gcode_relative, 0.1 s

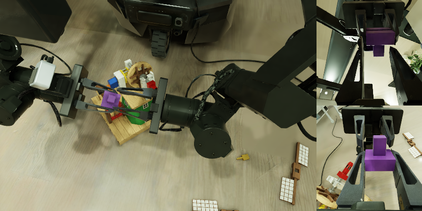R 278 1 273, -4 100 -9, 91 0 -41, 32. L 279 28 287, 8 -99 10, 90 3 -43, 31. Camera 516 163 642, -56 -14 -82, -25 97 0

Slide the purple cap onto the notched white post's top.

T1 G91 G1 X0.0 Y0.0 Z0.0 A0.0 B0.0 C0.0 S0.0
T2 G91 G1 X0.4 Y-1.8 Z0.0 A0.0 B0.0 C0.0 S31.5
